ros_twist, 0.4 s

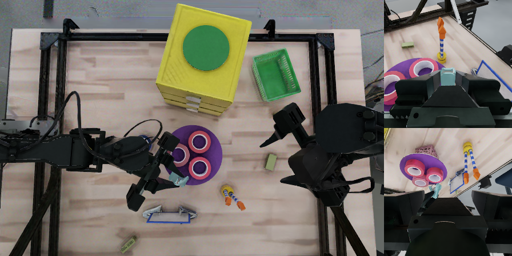R -34 -177 265, -29 53 -80, -87 -49 -1, 78. L -87 31 165, -44 -74 -50, -86 50 1, 22. Camera 1 3 699, 8 -2 -100, 0 -100 2

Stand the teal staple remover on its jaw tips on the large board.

right_twist: {linear: {x: 0.000, y: 0.000, z: 0.000}, angular: {x: 0.00, y: 0.00, z: 0.00}}
right_gripper: {position: 0.079}
left_twist: {linear: {x: 0.000, y: 0.001, z: -0.031}, angular: {x: 0.00, y: 0.00, z: 0.00}}
left_gripper: {position: 0.005}
